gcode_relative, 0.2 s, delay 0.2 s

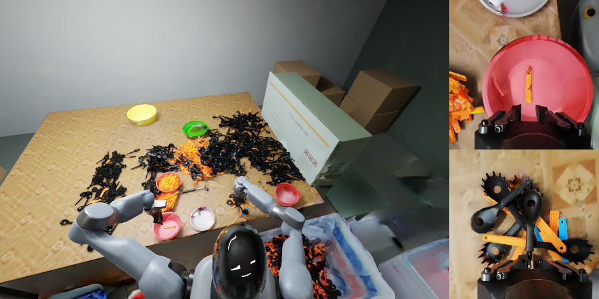R 566 -41 38, 2 4 -100, -58 -81 -4, 8. L 381 443 91, 1 -10 -99, -98 -18 0, 23. Camera -109 45 1310, 70 2 -71, 7 -100 3

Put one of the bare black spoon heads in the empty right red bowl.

T1 G91 G1 X0.0 Y-0.5 Z9.1 A0.4 B-0.2 C0.4 S0.0
T2 G91 G1 X-0.6 Y0.6 Z4.0 A-0.1 B0.1 C0.0 S23.8
